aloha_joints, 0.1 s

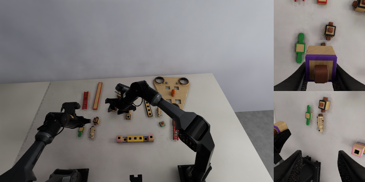R joints 43 110 -101 28 63 33, 281 86 247, 2 61 -79, 5 -79 -61, 50. L joints -5 69 -44 0 50 -6, 255 284 181, 39 -2 -92, 0 -100 2, 31. Camera -96 -35 887, 62 0 -79, -3 -100 -3
[-0.085, 1.200, -0.776, 0.008, 0.866, -0.099, 0.31, 0.750, 1.911, -1.761, 0.496, 1.108, 0.578, 0.50]

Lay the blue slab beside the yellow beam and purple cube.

[-0.116, 1.184, -0.708, 0.080, 0.664, -0.025, 0.00, 0.735, 1.929, -1.806, 0.573, 1.088, 0.735, 0.50]
